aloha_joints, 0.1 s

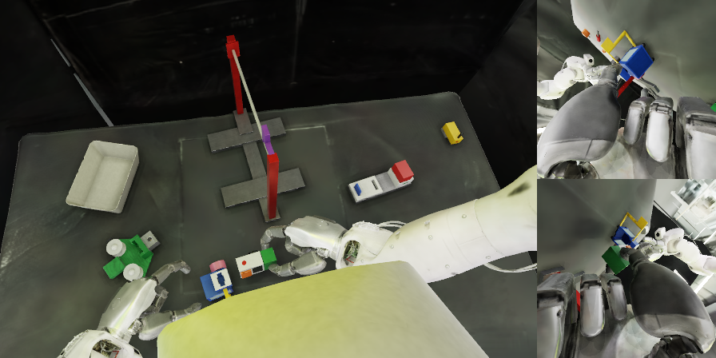R joints 101 -32 -60 110 -47 -47 6, 319 3 82, -18 71 -68, -98 -13 13, 25, tips -49 -79 197, -46 -113 198, -27 -77 97, -7 -79 92, 11 -86 82. L joints 92 -71 -61 116 -67 -51 7, 287 175 69, 13 -71 -69, 97 22 -5, 63, tips -56 58 198, -56 132 198, -27 78 98, -5 80 94, 13 86 84. Camera 171 32 800, 41 -7 -91, -17 -99 0
[1.597, -1.247, -1.061, 2.029, -1.175, -0.889, 0.116, 0.64, -0.056, 0.058, 0.198, -0.056, 0.132, 0.198, -0.027, 0.078, 0.098, -0.005, 0.080, 0.094, 0.013, 0.086, 0.084, 1.757, -0.565, -1.040, 1.925, -0.820, -0.818, 0.106, 0.26, -0.049, -0.079, 0.197, -0.046, -0.113, 0.198, -0.027, -0.077, 0.097, -0.007, -0.079, 0.092, 0.011, -0.086, 0.082]

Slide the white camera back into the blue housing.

[1.536, -1.229, -1.016, 2.012, -1.203, -0.908, 0.100, 0.66, -0.056, 0.058, 0.198, -0.055, 0.131, 0.198, -0.027, 0.078, 0.098, -0.005, 0.079, 0.094, 0.013, 0.086, 0.084, 1.715, -0.540, -1.044, 1.884, -0.848, -0.856, 0.122, 0.00, -0.049, -0.079, 0.197, -0.046, -0.113, 0.198, -0.027, -0.077, 0.097, -0.007, -0.079, 0.092, 0.011, -0.086, 0.081]
